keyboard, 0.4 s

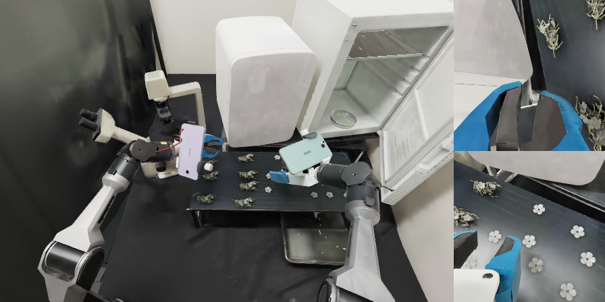R 176 619 444, -35 68 64, 89 2 46, 40. L -34 593 543, 68 53 50, -15 78 -61, 15. Camera 817, 0 75 66, 100 0 0

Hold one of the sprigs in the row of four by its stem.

R> a1 f1 s1 k1 q1 x1 L> d33 f15 w9 k22 q5 l10 x1
